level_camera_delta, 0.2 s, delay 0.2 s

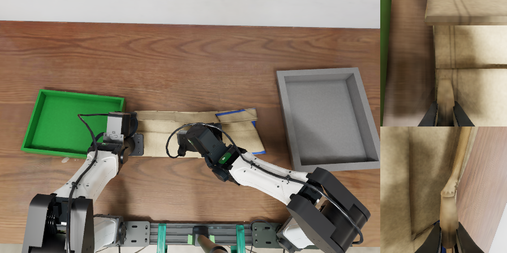R 71 820 275, -6 70 71, -10 -71 70, 11. L -169 862 243, 7 91 41, 100 -6 -3, 12. Camera 885, 2 95 32, 100 -2 0

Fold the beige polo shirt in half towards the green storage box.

R505508499508505499489 L500500500500500500488
